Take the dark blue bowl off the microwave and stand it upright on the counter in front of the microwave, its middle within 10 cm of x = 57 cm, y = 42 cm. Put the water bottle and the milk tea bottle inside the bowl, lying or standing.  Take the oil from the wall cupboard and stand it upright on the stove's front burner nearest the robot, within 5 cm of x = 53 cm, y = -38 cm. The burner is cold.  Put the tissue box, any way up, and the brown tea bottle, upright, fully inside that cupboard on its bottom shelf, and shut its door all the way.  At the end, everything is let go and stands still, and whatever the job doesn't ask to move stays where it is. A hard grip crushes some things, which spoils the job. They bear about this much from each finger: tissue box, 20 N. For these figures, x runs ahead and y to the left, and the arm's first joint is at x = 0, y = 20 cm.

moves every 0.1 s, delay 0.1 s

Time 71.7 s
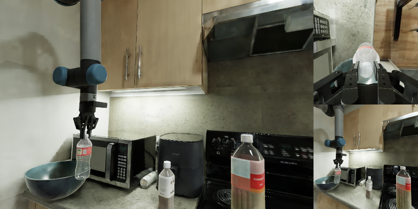C495 R414525432500600500464500407026

R445477533
R439492537
R440498536
R442514534
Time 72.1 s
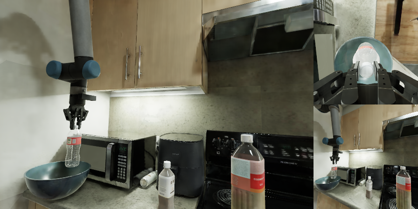C495 R393519444500600500464500407026

R444527530
R453545523
R461554517
R471556511
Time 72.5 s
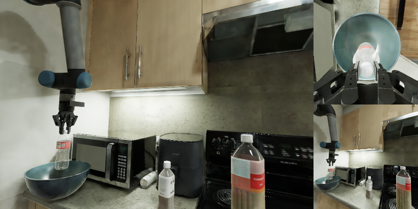C495 R377530453500600501464501407026

R476552508
R483539505
R488529503
R494514500
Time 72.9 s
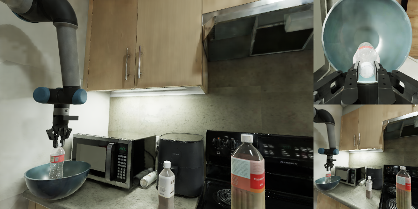C495 R370547457500600500464500407026

R497507499
R499502498
hold
R499501498
R499501498
hold
